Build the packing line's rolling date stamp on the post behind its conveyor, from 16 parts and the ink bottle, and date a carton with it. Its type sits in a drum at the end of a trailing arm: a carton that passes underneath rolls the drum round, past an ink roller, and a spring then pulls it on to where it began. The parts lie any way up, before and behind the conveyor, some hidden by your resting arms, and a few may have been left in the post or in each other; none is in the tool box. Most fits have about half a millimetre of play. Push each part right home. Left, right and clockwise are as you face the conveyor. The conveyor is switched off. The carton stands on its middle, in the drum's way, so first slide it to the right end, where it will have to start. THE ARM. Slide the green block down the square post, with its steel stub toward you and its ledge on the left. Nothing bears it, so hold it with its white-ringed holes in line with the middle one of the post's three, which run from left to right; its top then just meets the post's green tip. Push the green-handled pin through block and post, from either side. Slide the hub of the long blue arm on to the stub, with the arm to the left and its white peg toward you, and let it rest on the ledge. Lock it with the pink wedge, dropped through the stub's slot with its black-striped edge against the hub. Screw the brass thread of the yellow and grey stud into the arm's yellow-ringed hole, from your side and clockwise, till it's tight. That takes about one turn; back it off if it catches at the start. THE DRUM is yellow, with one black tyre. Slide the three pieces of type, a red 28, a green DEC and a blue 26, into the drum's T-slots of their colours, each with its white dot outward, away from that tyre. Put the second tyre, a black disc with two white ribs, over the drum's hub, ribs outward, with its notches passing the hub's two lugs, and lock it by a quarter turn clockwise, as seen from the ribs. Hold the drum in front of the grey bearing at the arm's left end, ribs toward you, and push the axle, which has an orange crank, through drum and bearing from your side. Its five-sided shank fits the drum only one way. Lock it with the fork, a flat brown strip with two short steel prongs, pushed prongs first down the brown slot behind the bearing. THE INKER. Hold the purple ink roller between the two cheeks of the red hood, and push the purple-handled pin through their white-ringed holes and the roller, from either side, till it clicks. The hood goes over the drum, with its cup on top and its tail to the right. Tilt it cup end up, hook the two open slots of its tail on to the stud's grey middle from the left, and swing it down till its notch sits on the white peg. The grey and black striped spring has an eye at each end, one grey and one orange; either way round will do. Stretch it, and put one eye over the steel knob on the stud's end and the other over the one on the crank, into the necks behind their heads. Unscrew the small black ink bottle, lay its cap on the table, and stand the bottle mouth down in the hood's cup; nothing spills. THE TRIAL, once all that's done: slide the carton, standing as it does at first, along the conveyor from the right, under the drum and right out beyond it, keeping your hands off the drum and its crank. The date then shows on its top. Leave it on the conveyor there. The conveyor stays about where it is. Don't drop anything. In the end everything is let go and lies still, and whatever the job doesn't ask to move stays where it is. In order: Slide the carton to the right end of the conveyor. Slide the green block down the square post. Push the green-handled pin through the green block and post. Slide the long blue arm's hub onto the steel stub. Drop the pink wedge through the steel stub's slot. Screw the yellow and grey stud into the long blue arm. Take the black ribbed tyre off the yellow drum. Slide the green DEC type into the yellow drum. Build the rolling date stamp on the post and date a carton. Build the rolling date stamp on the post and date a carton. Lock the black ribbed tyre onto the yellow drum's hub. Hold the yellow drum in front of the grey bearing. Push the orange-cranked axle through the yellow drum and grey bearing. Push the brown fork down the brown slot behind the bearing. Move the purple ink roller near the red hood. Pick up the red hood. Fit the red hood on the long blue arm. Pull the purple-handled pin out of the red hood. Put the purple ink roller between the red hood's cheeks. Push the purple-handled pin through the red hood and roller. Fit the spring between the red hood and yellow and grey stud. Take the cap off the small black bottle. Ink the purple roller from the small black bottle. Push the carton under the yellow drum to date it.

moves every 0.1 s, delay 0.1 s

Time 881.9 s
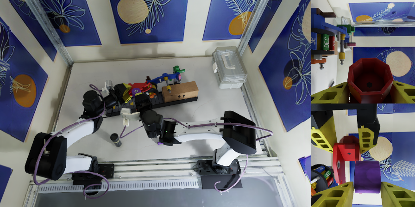C557 R474665367462504592501400505028 L466673382580502560500400503040

R499513502499501496500 L500497499
R500506501 L500498499
R501503501 L500498499
R500503501
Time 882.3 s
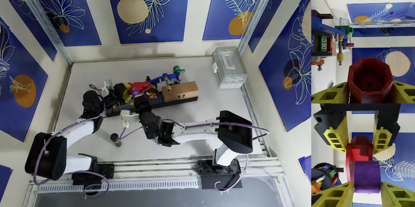C557 R474668367463506593498400505028 L466673383580500561500400501040

R500503501
R500503501
R500502501
R500502501
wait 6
R502502498496500498500
R503503495493501497500
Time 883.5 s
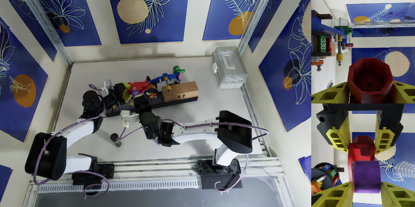C557 R474669367463507593497400506028 L466672383580500561499400501040

R503501496494501498500
R503492494493501501500
R503484492492501504500 L499502501
R503480491491501504500 L499502501
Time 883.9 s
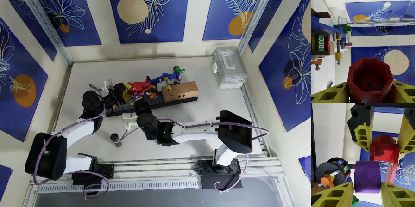C557 R475675366465517592487402513028 L466672382580499560499400500040

R504478491490501504500 L500502501
R505476491490501504500 L500502501
R504477491489501504500 L499502501
R504480491492500505500 L499502501
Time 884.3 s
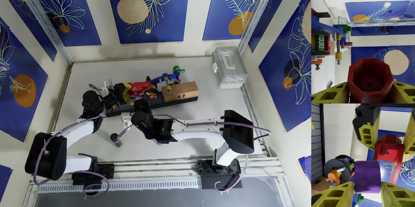C557 R475675365468528591483404523028 L466672382580499560499400500040

R502481492495499506500 L500502501
R501483492497498506500 L499502501
R499479493499497508500 L499502501
R497476494500497509500 L500502500
